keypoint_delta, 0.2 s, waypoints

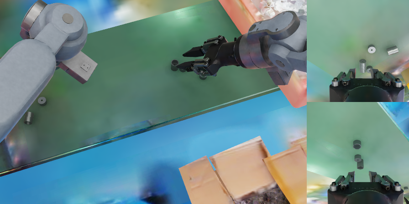R 71 858 563, -65 68 33, -45 0 -90, 33. L -283 863 513, -42 88 21, -43 1 -90, 35. Camera 911, 0 88 47, 100 0 0

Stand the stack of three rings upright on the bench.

R500500500502500504498500496 L493521505501499501496500493
